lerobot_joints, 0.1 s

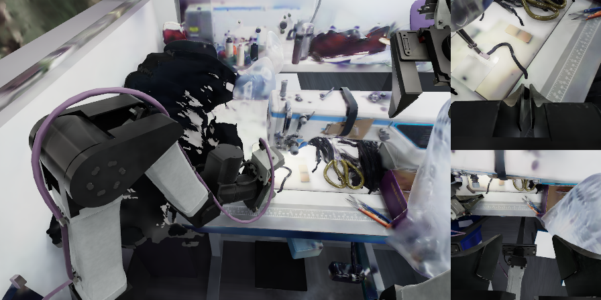R joints -11 86 110 -88 -6 -10, 273 -273 304, 44 1 -90, 1 -100 -1, 87. L joints -37 108 32 53 20 8, 305 -61 18, 49 -78 -39, -85 -53 1, 9. Camera -80 6 550, 70 8 -71, 8 -100 -4
{"right_j1.pos": -11.1, "right_j2.pos": 86.1, "right_j3.pos": 110.0, "right_j4.pos": -88.1, "right_j5.pos": -5.6, "right_j6.pos": -10.5, "right_grip.pos": 100, "left_j1.pos": -36.7, "left_j2.pos": 108.2, "left_j3.pos": 31.6, "left_j4.pos": 52.5, "left_j5.pos": 19.7, "left_j6.pos": 8.3, "left_grip.pos": 10}

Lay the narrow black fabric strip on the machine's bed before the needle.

{"right_j1.pos": -11.1, "right_j2.pos": 86.1, "right_j3.pos": 110.0, "right_j4.pos": -88.1, "right_j5.pos": -5.6, "right_j6.pos": -10.5, "right_grip.pos": 100, "left_j1.pos": -36.6, "left_j2.pos": 107.3, "left_j3.pos": 32.0, "left_j4.pos": 52.7, "left_j5.pos": 21.4, "left_j6.pos": 8.4, "left_grip.pos": 0}
